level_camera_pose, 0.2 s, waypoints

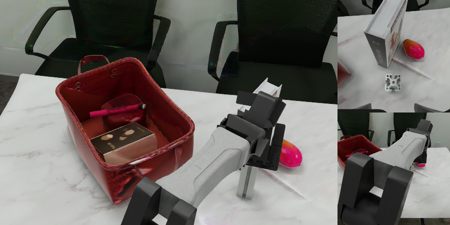R 185 782 637, 22 74 64, 96 -3 -29, 73. Camera 969, 0 70 71, 100 0 0
R546696409522574564596497471073

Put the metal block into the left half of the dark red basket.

R546697409520574564596498472073
